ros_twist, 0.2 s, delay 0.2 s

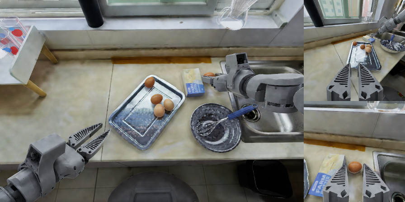R 715 -268 24, 67 11 -73, 16 -99 0, 62. L 459 164 87, 69 -45 -57, -55 -84 0, 29. Base. Camera 322 4 560, 46 -1 -89, -2 -100 0

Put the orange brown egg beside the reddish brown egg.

right_twist: {linear: {x: -0.022, y: 0.039, z: 0.159}, angular: {x: 0.04, y: 0.02, z: 0.01}}
right_gripper: {position: 0.062}
left_twist: {linear: {x: 0.000, y: 0.000, z: 0.000}, angular: {x: 0.00, y: 0.00, z: 0.00}}
left_gripper: {position: 0.030}
cmd_vel: {linear: {x: 0.000, y: 0.000}, angular: {z: 0.00}}
